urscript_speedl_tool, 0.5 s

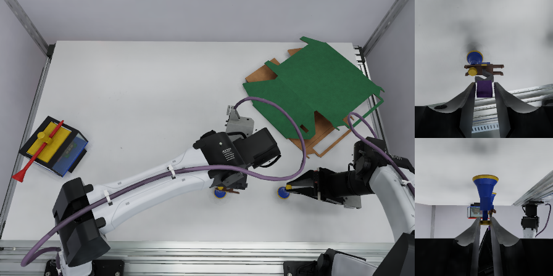R 228 754 204, -57 82 8, -12 1 -99, 14. L 56 717 212, 10 93 36, 98 -3 -19, 20. Camera 860, 0 91 42, 100 0 0

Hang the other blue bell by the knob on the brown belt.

speedl(in_tool([-0.085, 0.025, 0.055, -0.23, 0.00, -0.33]), a=5) # right
rq_move(255) # right
speedl(in_tool([0.000, 0.001, 0.000, 0.00, 0.00, 0.00]), a=5) # left
rq_move(255) # left
